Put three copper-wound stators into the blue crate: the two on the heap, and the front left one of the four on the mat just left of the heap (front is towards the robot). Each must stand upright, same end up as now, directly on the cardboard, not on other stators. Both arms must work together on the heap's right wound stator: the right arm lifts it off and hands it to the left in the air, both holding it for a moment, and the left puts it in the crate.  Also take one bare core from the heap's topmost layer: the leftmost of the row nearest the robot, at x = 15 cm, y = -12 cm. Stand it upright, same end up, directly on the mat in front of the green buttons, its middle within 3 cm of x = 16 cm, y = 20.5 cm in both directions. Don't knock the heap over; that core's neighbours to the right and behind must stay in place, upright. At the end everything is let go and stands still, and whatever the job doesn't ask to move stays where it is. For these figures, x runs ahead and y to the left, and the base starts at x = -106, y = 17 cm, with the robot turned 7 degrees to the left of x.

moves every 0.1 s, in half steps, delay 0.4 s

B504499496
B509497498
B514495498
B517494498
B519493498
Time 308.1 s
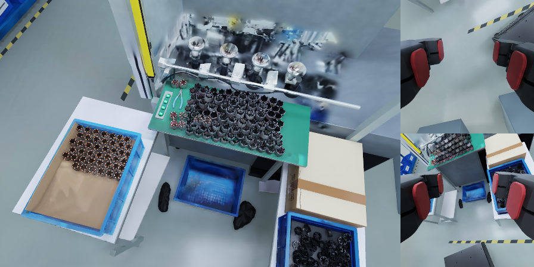C563 R574651177495561579588540474106e619637073 L338721187501600500578499437106e302657155 E500532

B519493498
B519493498
B519493498
B519493498
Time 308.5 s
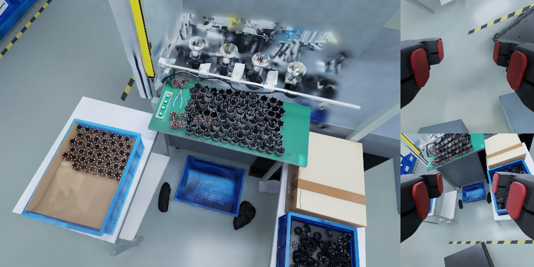C563 R575651180495561579588540474106e619637075 L339721191501600500577499437106e303657158 E500532

B520493498
B520493498
B520493498
B519493498
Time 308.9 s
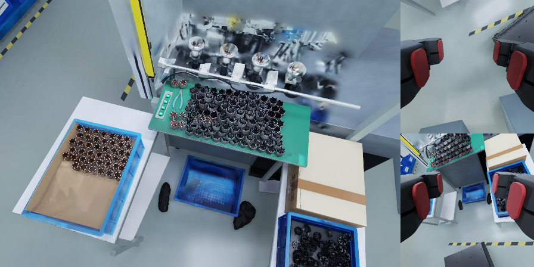C563 R576651184495561579588540474106e620637080 L341721196501600500577499436106e304657164 E500532

B519492498
B519492498
B519492498
B519493498
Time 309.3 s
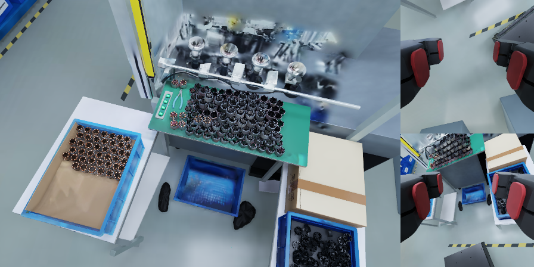C563 R577651189496561579588540474106e621637084 L342721201501600500577499436106e305657169 E500532

B519493498
B519493498
B519493498
B520493499
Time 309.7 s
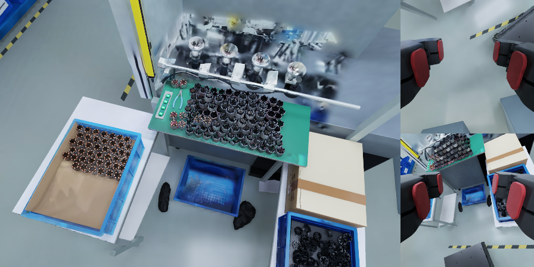C563 R579651194496561579588540473106e623637089 L344721207501600500577499436106e307657175 E500532

B520493498
B520493498
B519493498
B519493498
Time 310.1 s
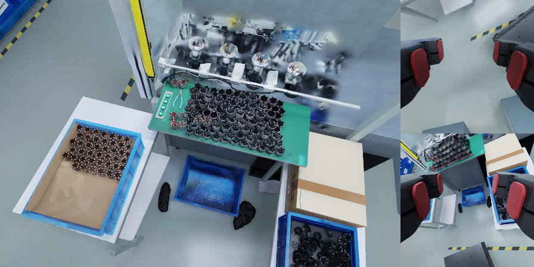C563 R580651198496561579587540473106e624637093 L345721212501600500577499436106e308657180 E500532

B519493498
B519493498
B519493498
B519492498
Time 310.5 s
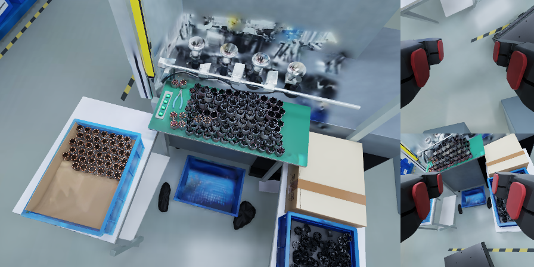C563 R582651203496561579587540473106e625637098 L347721217501600500576499436106e310657186 E500532

B519492498
B519492498
B520493498
B520493498
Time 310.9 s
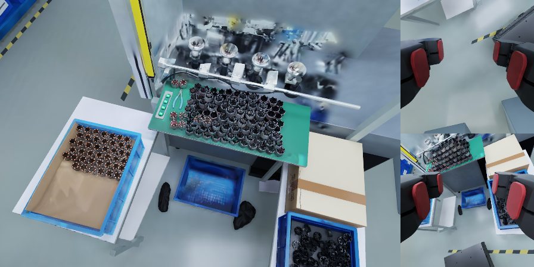C563 R583651207497561579587540473106e626637102 L348721222501600500576499435106e311657191 E500532

B520493499
B520493499
B519493498
B519493498
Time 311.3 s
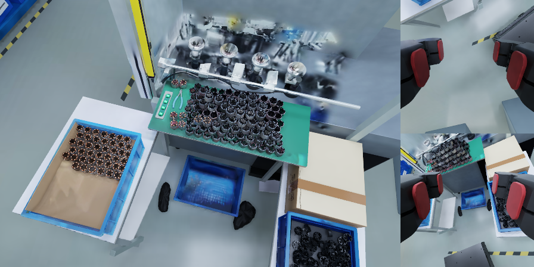C563 R585651212497561579587540472106e627637106 L350721228501600500576499435106e313657196 E500532

B519493498
B519493498
B519493498
B519493498
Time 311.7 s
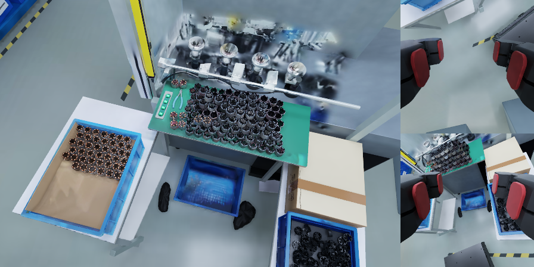C563 R586651217497561579587540472106e629637111 L351721233501600500576499435106e314657202 E500532

B519493498
B519493498
B519493498
B520493498
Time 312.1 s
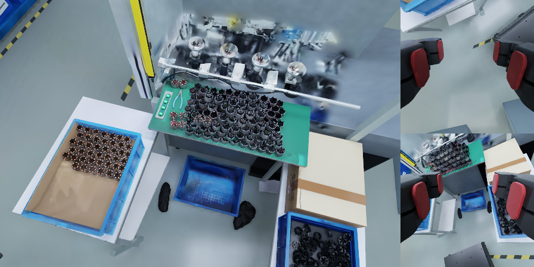C563 R588651221497561579587540472106e630637116 L353721238501600500576499435106e315657207 E500532

B520493498
B520492498
B519492498
B519492498
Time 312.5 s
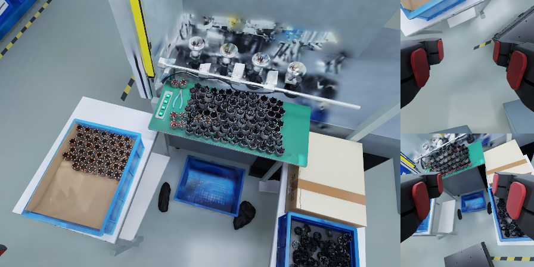C563 R589651226498561579587540472106e631637120 L354721244501600500576499434106e317657212 E500532

B519493498
B519493498
B519493499
B519493499
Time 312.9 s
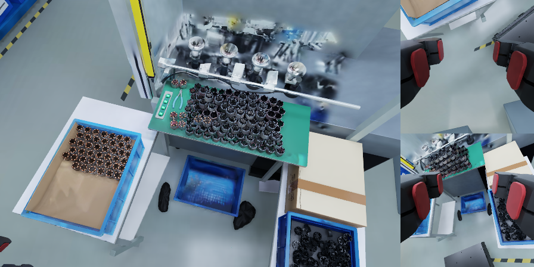C563 R591651231498561579587540471106e632637125 L356721249501600500575499434106e318657218 E500532

B519493498
B520493498
B520493498
B520493498
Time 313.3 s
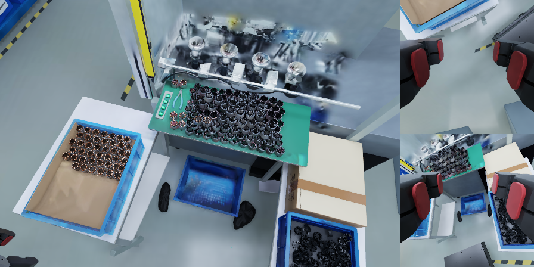C563 R592651235498561579587540471106e634637129 L358721254501600500575499434106e320657223 E500532

B519493498
B519493498
B519493498
B519493498
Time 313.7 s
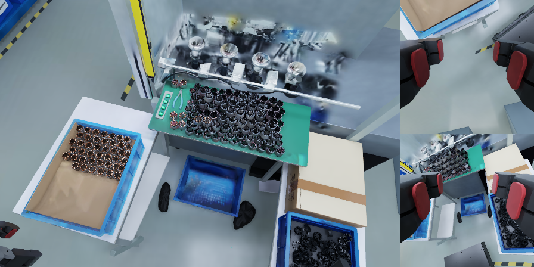C563 R594651240498561579587540471106e635637133 L359721259501600500575499434106e321657228 E500532

B519493498
B519493498
B519493498
B520492498
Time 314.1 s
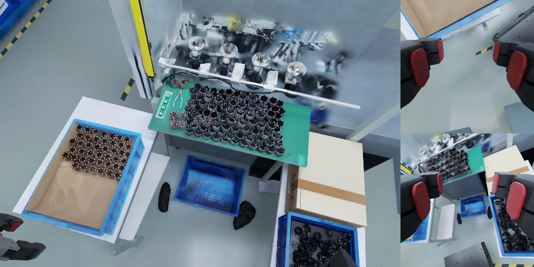C563 R596651244498561579587540471106e636637138 L361721265501600500575499434106e323657234 E500532

B520492498
B520492498
B520493499
B519493498
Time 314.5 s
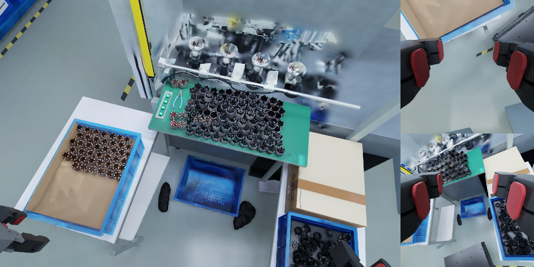C563 R597651249499561579587540470106e637637142 L362721270501600500575499433106e325657239 E500532

B519493498
B519493498
B519493498
B519493498
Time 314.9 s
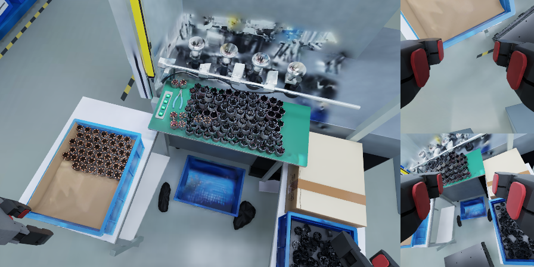C563 R599651254499561579587540470106e639637147 L364721275501600500574499433106e326657245 E500532

B519493498
B519493498
B519493498
B520493498
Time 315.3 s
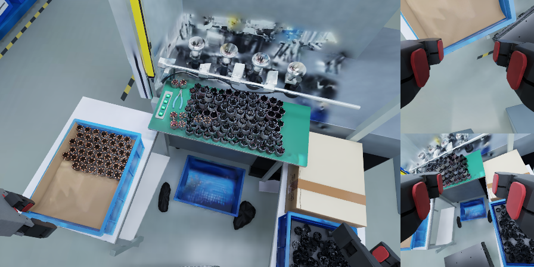C563 R600651258499561579586540470106e640637151 L366721280501600500574499433106e328657250 E500532

B520493499
B520493498
B519493498
B519493498
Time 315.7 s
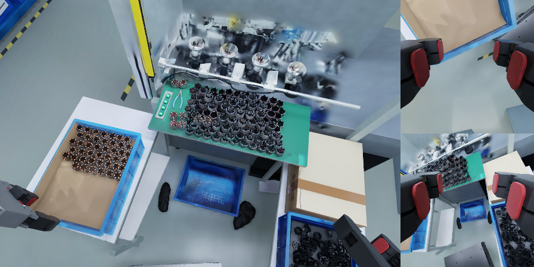C563 R602651262499561579586540470106e641637156 L368721285501600500574499433106e329657255 E500532

B519493498
B519493498
B519493499
B519492498
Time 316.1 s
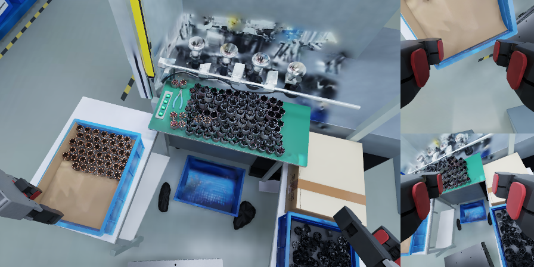C563 R604651267500561579586540469106e643637160 L369721291501600500574499433106e331657261 E500532

B519492498
B520493498
B520493498
B520493498
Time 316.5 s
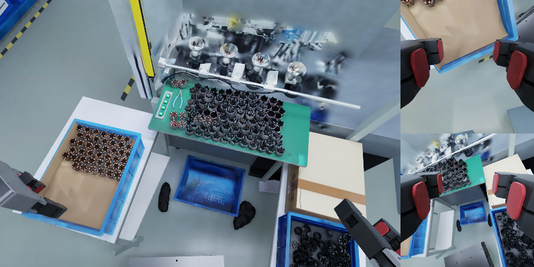C563 R605651272500561579586540469106e644637165 L371721296501600500574499432106e333657266 E500532

B520493498
B519493498
B519493498
B519493498
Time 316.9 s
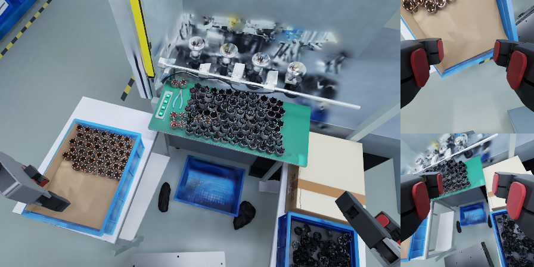C563 R607651276500561579586540469106e645637169 L373721301501600500573499432106e334657271 E500532

B519493499
B519493498
B519493498
B520494498
